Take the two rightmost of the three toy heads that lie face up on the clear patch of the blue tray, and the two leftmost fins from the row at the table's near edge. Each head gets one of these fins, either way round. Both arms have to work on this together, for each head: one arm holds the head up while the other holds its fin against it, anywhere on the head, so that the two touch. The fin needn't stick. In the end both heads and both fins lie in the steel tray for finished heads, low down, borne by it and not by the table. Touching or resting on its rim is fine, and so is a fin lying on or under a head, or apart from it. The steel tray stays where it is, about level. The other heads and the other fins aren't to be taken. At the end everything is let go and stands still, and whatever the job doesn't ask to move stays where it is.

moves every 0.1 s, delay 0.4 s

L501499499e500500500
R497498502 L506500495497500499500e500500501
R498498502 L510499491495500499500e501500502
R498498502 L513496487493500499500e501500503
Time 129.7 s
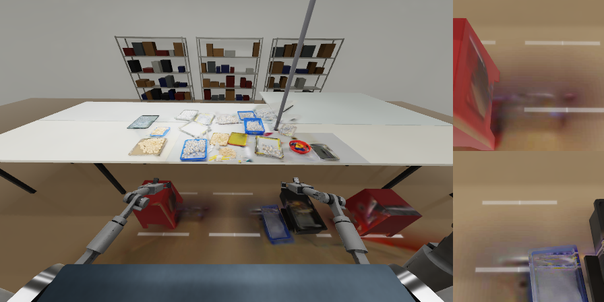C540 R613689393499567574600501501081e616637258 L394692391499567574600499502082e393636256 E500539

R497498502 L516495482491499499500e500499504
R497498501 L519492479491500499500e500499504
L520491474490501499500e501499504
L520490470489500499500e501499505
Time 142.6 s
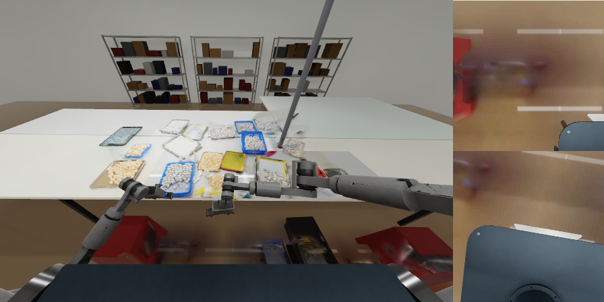C540 R492690332486596523598510517081e575602318 L408680352500593538600500501082e390636258 E500539

B517497500
B517496500
B517496501
B518496501
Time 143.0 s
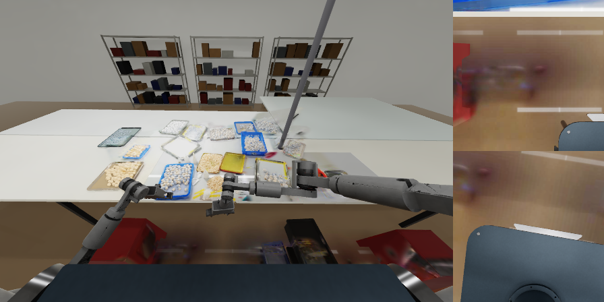C539 R490687335487596523598510514081e573598318 L407677356501593538600500499082e386632263 E500539

B518496500
B518496500
B518496500
B518496500
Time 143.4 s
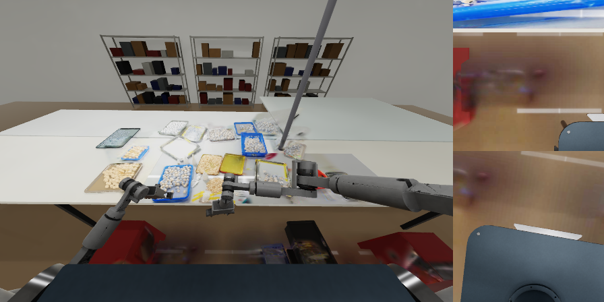C539 R489685336487596523598510516081e572597321 L405675356500593538600500501082e387631262 E500539

B518496500
B518496500
B518496500
B518496500
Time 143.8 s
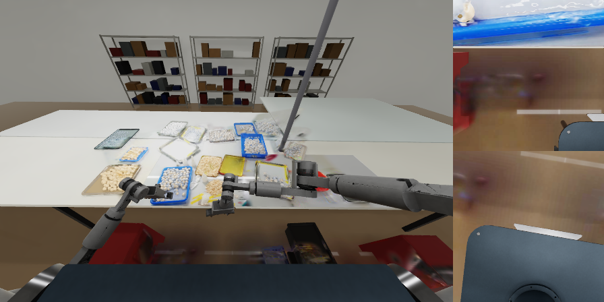C539 R492687335487596523598510515081e575599319 L408677356500593538600500500082e389633262 E500539

B518496500
B518496500
B518496500
B518496500
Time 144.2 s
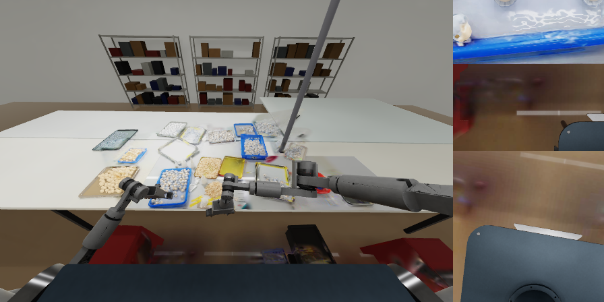C539 R485684333487596523598510514081e568596316 L402674354500593538600500499082e382629260 E500539

B518496500
B518496500
B518496500
B518496500
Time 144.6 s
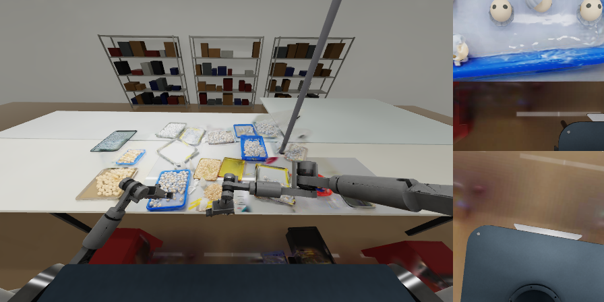C539 R489692335487596523598510516081e572604319 L406682355500593538600500500082e386638261 E500539

B518496500
B517496500
B517496500
B517496500
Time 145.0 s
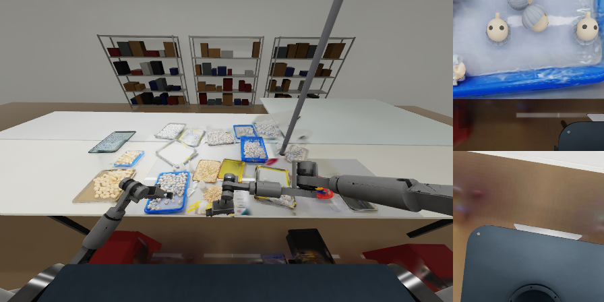C540 R494687337487596523598510515081e577598321 L410676357500593538600500500082e391632264 E500539

B518496501
B518496501
B518496500
B518496500
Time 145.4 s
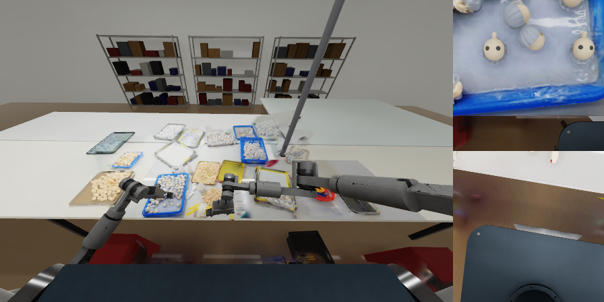C540 R490690335487596523598510515081e573602319 L406680356500593538600500499082e386636263 E500539

B518496500
B518496500
B518496500
B513497500
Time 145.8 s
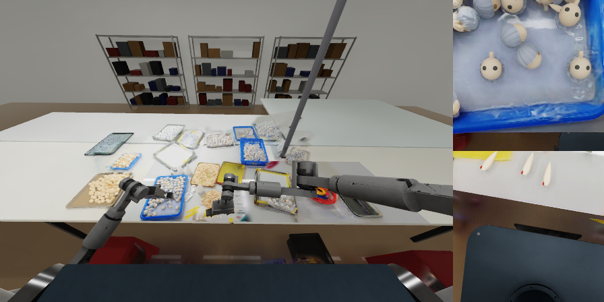C539 R489688335487596523598510515081e572600319 L406678355500593538600500500082e386634262 E500539

B508498500
hold
hold
hold
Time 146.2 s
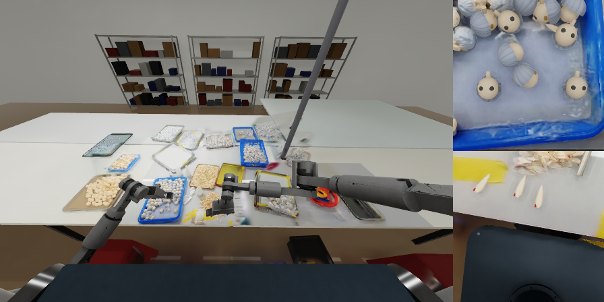C539 R487688338487596523598510515081e570599321 L404678358500593538600500500082e384633264 E500539

hold
E500590
E500590
E500547
E500509
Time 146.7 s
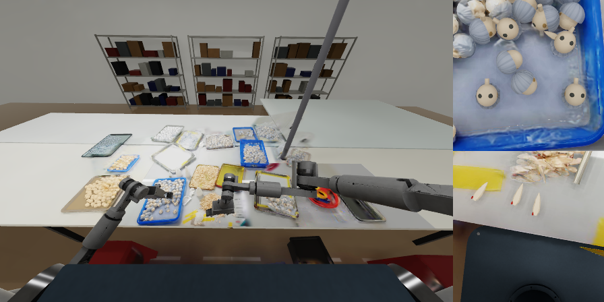C540 R492687333487596523598510516081e575599318 L408677353500593538600500501082e390633259 E500539

hold
hold
R497503500498503499494 L502503499499508502494
R495505499497507499494 L504506498497516503494
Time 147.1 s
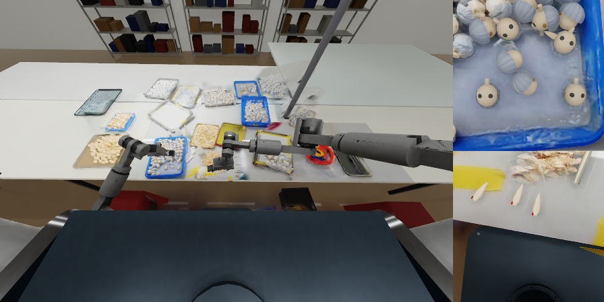C557 R493684331487596523598510515081e576596314 L410674351500593538600500500082e390629258 E500557

R493505499496508500490 L503508497497517503492e472493509
R493506499496508500494 L503507497497516503500e471492509
R495506500497508499491 L502508496497517503495
R494505498497508499494 L503508497497517503495
R493505498496508499490e484493498 L503507497497517503492
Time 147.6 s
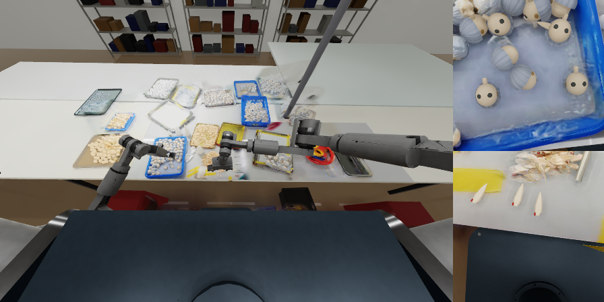C557 R492686331489597521599509509074e573596313 L412676350504594535599502485076e386629259 E500557

R493505499496508499495e484491499 L504507498497517503500
R494505501497508499491 L503507498497517503495
R494506499497508499494 L504507497497517502500
R493505499497508499490 L503507497498517503493
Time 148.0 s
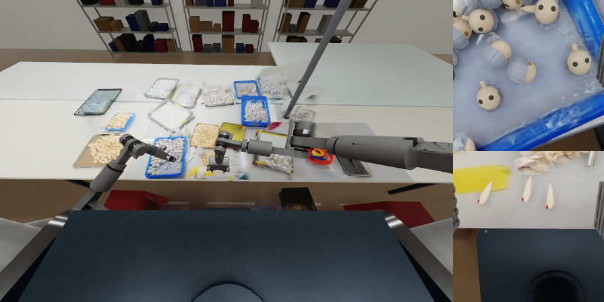C557 R490688330493598517600508496063e568596311 L413680348508595529591505459069e377626263 E500557

R493505498497508500494 L503508497498517503495
R493505498496508500491 L504508497497517503493
R494506499496508499495e485483511 L504507498497517503500
R494504502497508498491 L504507498497517503494
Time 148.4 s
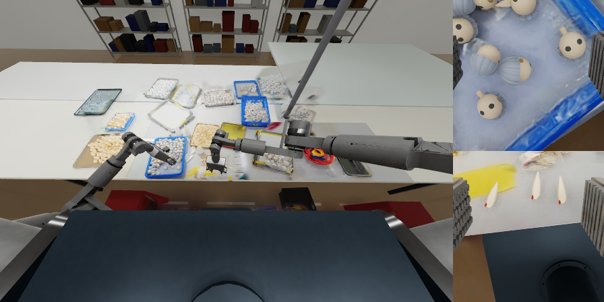C557 R488691330496599512598506483052e561593310 L415683347511597522577506437063e373623267 E500557

R495507504498508498494 L504509499497517502500
R494508502498508498490 L504509499498517502494
R493508501497508498494 L504509499498517503500
R493507501497507498491 L504509498498516503493
